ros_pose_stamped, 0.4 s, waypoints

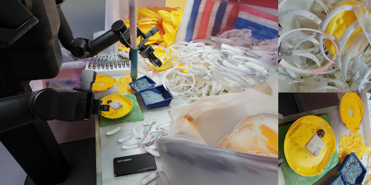R 177 -159 142, 26 67 -69, 94 -35 1, 60. L 519 86 191, 64 -23 -74, 12 -91 39, 39. Camera 226 -718 613, 18 79 -59, 97 -23 -1
right_pose: {position: {x: 0.1771, y: -0.1590, z: 0.1421}, orientation: {x: -0.755, y: -0.527, z: -0.323, w: 0.220}}
right_gripper: {position: 0.0597}
left_pose: {position: {x: 0.5189, y: 0.0860, z: 0.1913}, orientation: {x: 0.923, y: 0.123, z: 0.322, w: 0.169}}
left_gripper: {position: 0.0388}

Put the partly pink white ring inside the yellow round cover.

right_pose: {position: {x: 0.1713, y: -0.1423, z: 0.1440}, orientation: {x: -0.736, y: -0.558, z: -0.305, w: 0.232}}
right_gripper: {position: 0.0603}
left_pose: {position: {x: 0.5202, y: 0.0842, z: 0.1918}, orientation: {x: 0.924, y: 0.123, z: 0.321, w: 0.169}}
left_gripper: {position: 0.0377}
